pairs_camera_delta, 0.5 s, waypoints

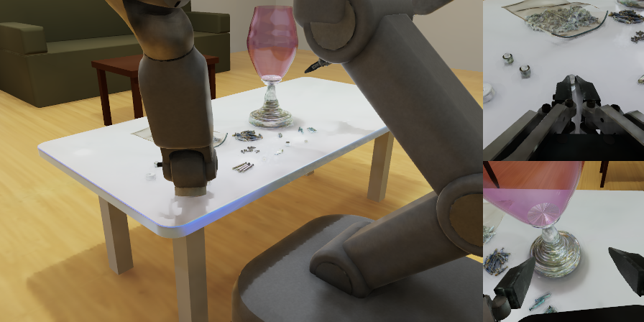R 230 -304 1365, -71 35 61, 50 -36 79, 88. L -120 11 1044, -9 1 100, 99 -5 9, 8. Camera 452, 0 -92 -40

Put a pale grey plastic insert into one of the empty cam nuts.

L: position x=+0 y=+1 z=+6 rotation rx=-0.1 ry=+0.1 rz=+0.0 grip=-8
